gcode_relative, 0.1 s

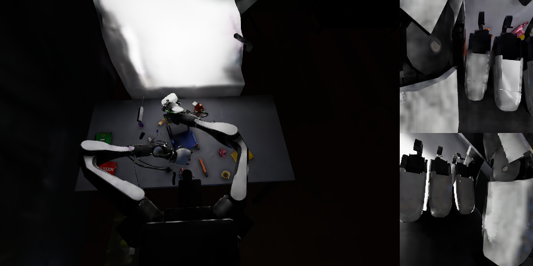R 561 77 110, -7 25 -97, -95 -31 -2, 3, tips 40 87 66, 41 59 73, 24 76 9, 40 74 -4, 55 73 -17. L 337 72 24, 9 35 -93, -15 -92 -36, 0, tips 33 -83 68, 32 -56 70, 19 -71 12, 33 -72 -1, 47 -71 -13. Camera -169 -33 1194, 48 -3 -88, -4 -100 1

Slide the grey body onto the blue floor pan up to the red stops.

T1 G91 G1 X-1.1 Y-0.2 Z0.1 A0.0 B0.0 C0.0 S0.0
T2 G91 G1 X0.0 Y0.0 Z0.0 A0.0 B0.0 C0.3 S0.0
